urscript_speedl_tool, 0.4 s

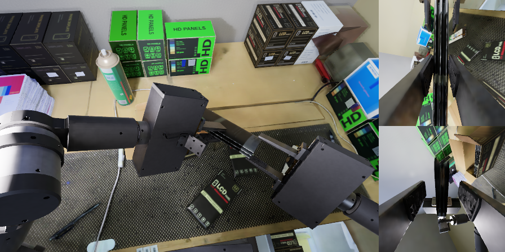R 164 363 137, -78 13 61, -30 78 -55, 48. L 71 348 168, 82 50 26, -30 78 -54, 19. Camera 630, 4 89 46, 100 -4 0

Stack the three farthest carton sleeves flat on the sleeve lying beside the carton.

speedl(in_tool([0.000, 0.000, 0.000, 0.00, 0.00, 0.00]), a=5) # right
rq_move(133) # right
speedl(in_tool([0.044, 0.001, 0.020, 0.00, 0.00, 0.00]), a=5) # left
rq_move(255) # left
